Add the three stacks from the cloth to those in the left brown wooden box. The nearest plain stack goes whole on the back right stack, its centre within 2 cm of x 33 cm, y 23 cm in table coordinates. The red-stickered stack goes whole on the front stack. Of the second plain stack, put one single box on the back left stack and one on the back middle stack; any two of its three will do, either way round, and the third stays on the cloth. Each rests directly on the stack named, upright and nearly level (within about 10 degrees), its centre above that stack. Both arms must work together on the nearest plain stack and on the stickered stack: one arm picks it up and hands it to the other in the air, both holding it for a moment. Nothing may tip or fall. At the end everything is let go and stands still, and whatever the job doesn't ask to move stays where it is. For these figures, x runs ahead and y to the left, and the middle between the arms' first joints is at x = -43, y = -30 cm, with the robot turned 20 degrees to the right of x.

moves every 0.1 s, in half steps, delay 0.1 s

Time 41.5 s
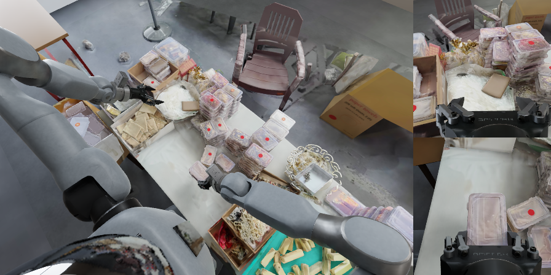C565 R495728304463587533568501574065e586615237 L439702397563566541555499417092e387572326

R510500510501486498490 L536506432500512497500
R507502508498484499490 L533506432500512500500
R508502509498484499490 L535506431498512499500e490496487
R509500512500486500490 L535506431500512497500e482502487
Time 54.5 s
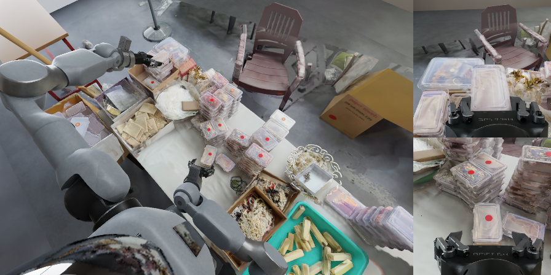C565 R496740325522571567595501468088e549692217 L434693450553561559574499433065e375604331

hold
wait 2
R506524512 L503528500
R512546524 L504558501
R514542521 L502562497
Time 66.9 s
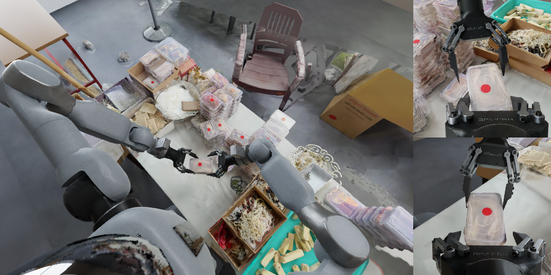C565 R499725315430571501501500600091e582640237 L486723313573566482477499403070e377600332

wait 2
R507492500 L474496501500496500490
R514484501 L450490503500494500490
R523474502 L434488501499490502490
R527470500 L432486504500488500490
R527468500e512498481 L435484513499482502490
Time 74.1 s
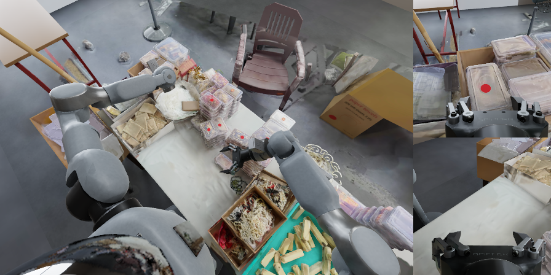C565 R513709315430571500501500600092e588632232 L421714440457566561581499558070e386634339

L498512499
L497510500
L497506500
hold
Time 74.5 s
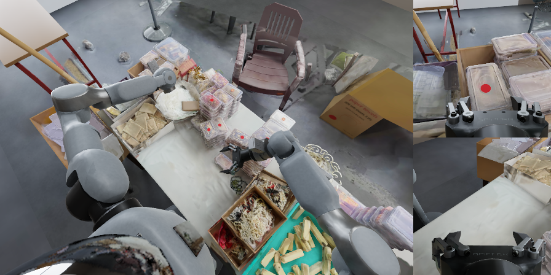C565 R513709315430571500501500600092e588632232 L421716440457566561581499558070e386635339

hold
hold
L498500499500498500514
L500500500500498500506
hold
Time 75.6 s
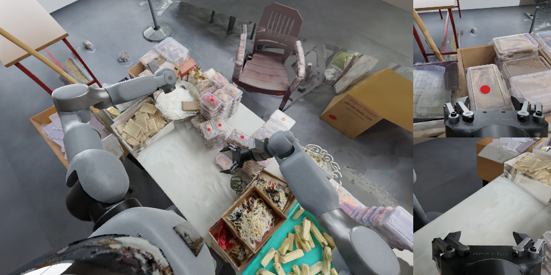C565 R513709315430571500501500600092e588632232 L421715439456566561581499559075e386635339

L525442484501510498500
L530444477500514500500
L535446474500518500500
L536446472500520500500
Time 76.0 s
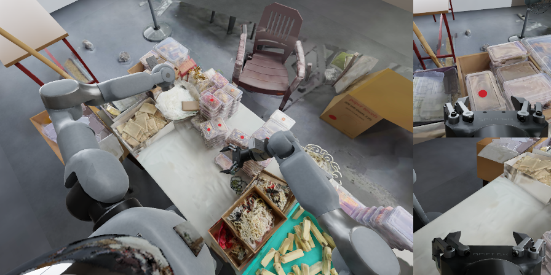C565 R513709315430571500501500600092e588632232 L425704436461566564585498553075e382628337

L538448469500520500500
L540450467500520500500
L526472479500514500500
L510492493
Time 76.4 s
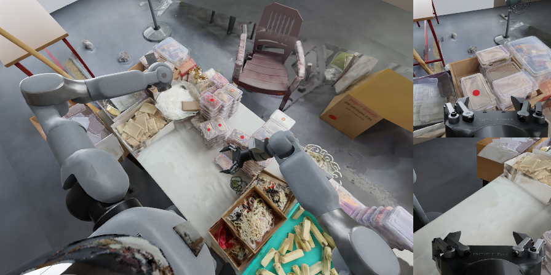C565 R513709315430571500501500600092e588632232 L431694430469566569591498542075e378619335

L502504497
L500504497
hold
hold
hold
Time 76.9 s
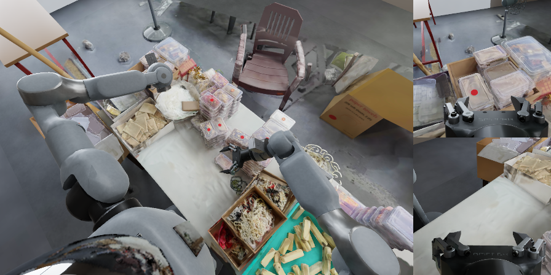C565 R513709315430571500501500600092e588632232 L432694430470566569591498541075e377618334

hold
hold
hold
hold
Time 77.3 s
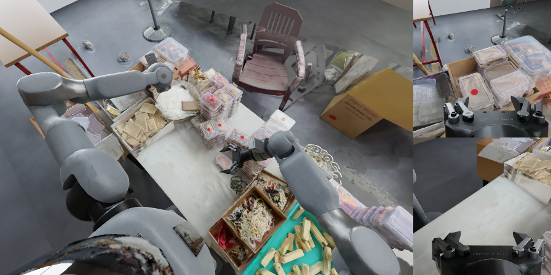C565 R513709315430571500501500600092e588632232 L432694430470566569591498541075e377618334

hold
hold
hold
hold
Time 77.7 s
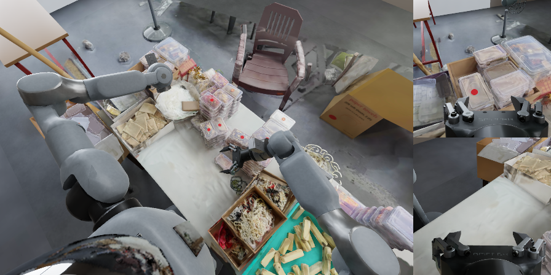C565 R513709315430571500501500600092e588632232 L432694430470566569591498541075e377617334

hold
hold
hold
hold
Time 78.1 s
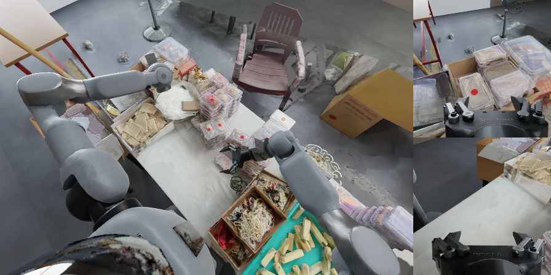C565 R513709315430571500501500600092e588632232 L432694430470566569591498541075e377617334

done
